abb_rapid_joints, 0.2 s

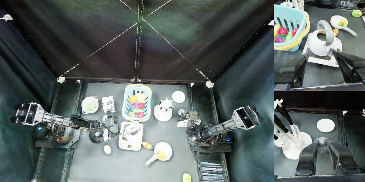R joints 21 -22 75 -62 76 145, 147 -328 119, 89 12 -44, 13 -99 -2, 19. L joints -1 -16 59 -21 -14 11, 20 95 132, 7 -85 -53, -98 -14 10, 60. Camera -219 23 1235, 42 -3 -91, 2 -100 4
T_ROB_R: MoveAbsJ [20.9,-22.2,75.0,-62.4,76.5,145.2], vmax, fine, tool0;
T_ROB_R: g_MoveTo 19.2;
T_ROB_L: MoveAbsJ [-1.3,-15.8,59.4,-20.8,-13.9,10.5], vmax, fine, tool0;
T_ROB_L: g_MoveTo 60.4;

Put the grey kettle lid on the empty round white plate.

T_ROB_R: MoveAbsJ [6.7,-27.0,79.5,-72.5,68.1,139.3], vmax, fine, tool0;
T_ROB_R: g_MoveTo 6.7;
